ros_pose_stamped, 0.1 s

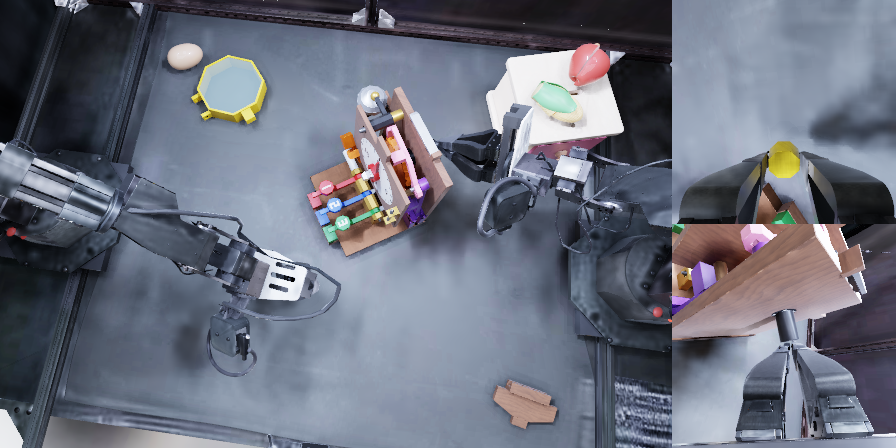R 141 -132 141, 31 87 -38, 56 16 81, 0. L -75 46 45, -10 -50 -86, 14 85 -51, 22. Camera -128 -18 718, 23 4 -97, 13 -99 -1
right_pose: {position: {x: 0.1408, y: -0.1317, z: 0.1409}, orientation: {x: -0.339, y: -0.759, z: -0.554, w: 0.042}}
right_gripper: {position: 0.0000}
left_pose: {position: {x: -0.0753, y: 0.0465, z: 0.0451}, orientation: {x: -0.079, y: -0.962, z: 0.261, w: 0.029}}
left_gripper: {position: 0.0218}

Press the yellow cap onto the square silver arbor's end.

left_pose: {position: {x: -0.0764, y: 0.0264, z: 0.0552}, orientation: {x: -0.057, y: -0.940, z: 0.334, w: 0.041}}
left_gripper: {position: 0.0104}
